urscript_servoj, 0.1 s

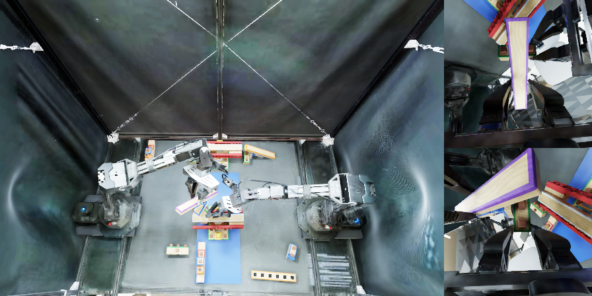R joints -5 -3 28 81 18 3, -39 32 226, -25 84 -47, 9 -47 -88, 31. L joints 18 18 -27 -35 114 -40, 4 85 297, -58 12 -80, -59 -74 32, 31. Camera -248 -11 1233, 45 0 -89, 1 -100 1
servoj([-0.0859, -0.0448, 0.4940, 1.4095, 0.3177, 0.0465]) # right
rq_move(137) # right
servoj([0.3166, 0.3124, -0.4729, -0.6130, 1.9976, -0.6927]) # left
rq_move(136) # left

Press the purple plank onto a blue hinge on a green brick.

servoj([-0.0837, -0.0447, 0.4894, 1.3814, 0.3165, 0.0764]) # right
rq_move(255) # right
servoj([0.3263, 0.3090, -0.4737, -0.6378, 2.0042, -0.6999]) # left
rq_move(255) # left
